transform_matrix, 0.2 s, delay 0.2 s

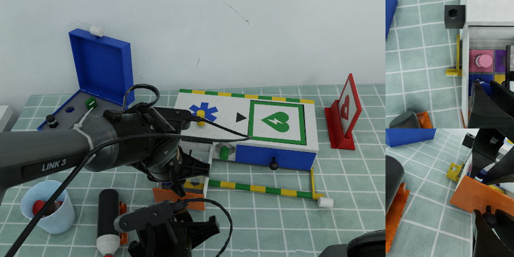R 278 73 41, 89 -1 -46, 15 -94 30, 18. L 349 82 50, 36 -5 -93, -18 -98 -2, 15. Camera 10 22 557, 66 3 -75, 0 -100 -4
right matrix: 0.440 0.150 0.886 0.278 0.338 -0.941 -0.008 0.073 0.832 0.302 -0.465 0.041; gripper: 0.018
left matrix: 0.916 -0.184 0.356 0.349 -0.178 -0.983 -0.051 0.082 0.359 -0.017 -0.933 0.050; gripper: 0.015

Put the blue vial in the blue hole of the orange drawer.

right matrix: 0.440 0.150 0.886 0.279 0.337 -0.941 -0.008 0.073 0.832 0.302 -0.464 0.041; gripper: 0.000
left matrix: 0.918 -0.176 0.355 0.347 -0.169 -0.984 -0.049 0.083 0.358 -0.015 -0.933 0.052; gripper: 0.000
